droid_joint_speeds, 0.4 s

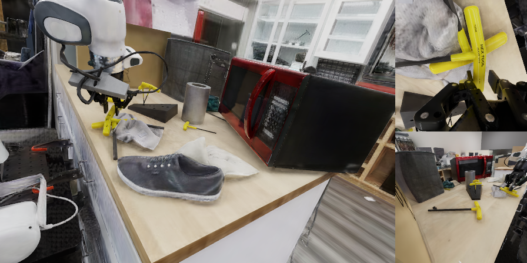R joints 24 -29 -39 -174 14 156 -80, 336 12 54, 18 37 -91, -81 58 7, 32. Camera 136 -652 294, 62 69 -37, 78 -59 19

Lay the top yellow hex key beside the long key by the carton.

[-0.01, -0.02, 0.01, 0.00, 0.00, -0.01, 0.00, 1.00]
